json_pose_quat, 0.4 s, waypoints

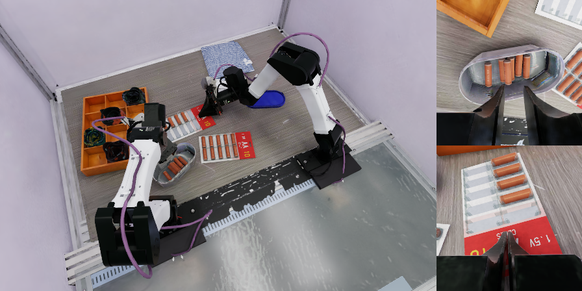R 362 39 21, 13 96 -25, 98 -17 -13, 0. L 193 231 105, 46 -2 -89, 33 -92 19, 23. Camera -265 248 873, 47 -21 -86, -42 -91 0
{"right": {"position": [0.362, 0.039, 0.021], "rotation": [0.431, -0.629, -0.481, -0.432], "gripper": 0.000}, "left": {"position": [0.193, 0.231, 0.105], "rotation": [0.055, 0.953, 0.187, 0.232], "gripper": 0.023}}

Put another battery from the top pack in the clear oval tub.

{"right": {"position": [0.351, 0.030, -0.005], "rotation": [0.429, -0.662, -0.469, -0.396]}, "left": {"position": [0.254, 0.190, 0.115], "rotation": [0.058, 0.961, 0.135, 0.234]}}
